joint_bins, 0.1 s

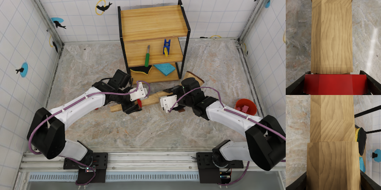R joints 33 74 35 0 -16 -75, 280 -74 124, 50 62 -61, 68 15 71, 54. L joints -37 82 56 -37 20 35, 239 60 125, 15 -53 -84, -97 -26 -1, 61. Camera -179 5 951, 49 3 -87, 0 -100 -4

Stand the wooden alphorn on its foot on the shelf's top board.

128 128 128 128 128 128 108 127 129 128 129 128 128 145
